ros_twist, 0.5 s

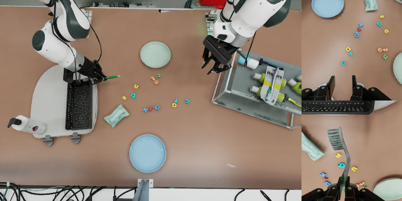R 473 -215 198, -3 42 -91, -100 -9 -1, 10. L 482 278 316, 19 -29 -94, -80 -59 2, 35. Camera 882 21 1035, -33 0 -95, 0 100 1

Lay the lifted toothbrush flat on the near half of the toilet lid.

right_twist: {linear: {x: -0.017, y: -0.111, z: -0.030}, angular: {x: 0.03, y: 0.02, z: -0.01}}
right_gripper: {position: 0.000}
left_twist: {linear: {x: -0.002, y: 0.110, z: 0.003}, angular: {x: 0.03, y: 0.03, z: 0.16}}
left_gripper: {position: 0.034}
